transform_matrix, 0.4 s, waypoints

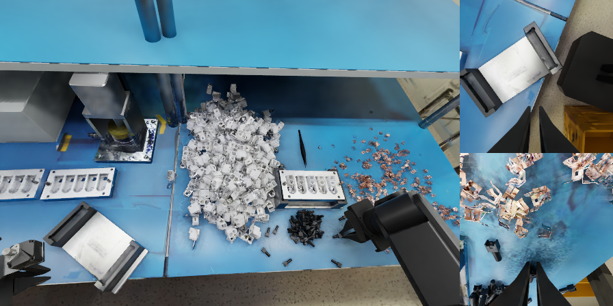R 505 -410 13, -7 20 -98, -95 -31 1, 7. L 452 205 133, 11 -32 -94, -94 -34 0, 9. Camera 432 -68 553, 50 -10 -86, -7 -99 8
right matrix: 0.302 -0.951 -0.072 0.505 -0.928 -0.311 0.204 -0.410 -0.216 0.005 -0.976 0.013; gripper: 0.007
left matrix: 0.325 -0.939 0.114 0.452 -0.882 -0.344 -0.323 0.205 0.342 0.005 -0.940 0.133; gripper: 0.009

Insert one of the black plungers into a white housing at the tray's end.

right matrix: 0.519 -0.840 0.159 0.532 -0.853 -0.496 0.162 -0.403 -0.058 -0.220 -0.974 0.061; gripper: 0.002
left matrix: 0.326 -0.938 0.114 0.452 -0.882 -0.346 -0.322 0.205 0.341 0.004 -0.940 0.133
